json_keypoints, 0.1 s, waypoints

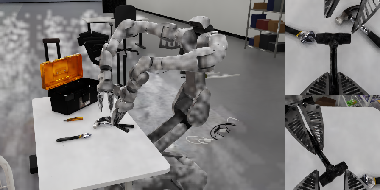R 313 -53 144, 29 64 -72, 95 -30 11, 44. L 306 47 102, 24 -40 -88, -95 -28 -13, 14. Base. Camera 913 1469 824, -45 -82 -34, -88 48 0
{"right": {"points": [278.3, -129.3, 229.9, 282.1, -43.3, 140.3, 343.1, -62.8, 147.3]}, "left": {"points": [277.6, 95.5, 208.0, 290.3, 42.7, 99.7, 322.2, 52.2, 104.0]}, "base": [0.0, 0.0, 0.000]}

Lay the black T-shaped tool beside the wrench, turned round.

{"right": {"points": [281.2, -126.2, 230.3, 276.3, -39.8, 141.0, 339.8, -52.5, 149.1]}, "left": {"points": [283.5, 87.3, 214.6, 299.9, 35.1, 107.3, 319.3, 38.8, 110.3]}}
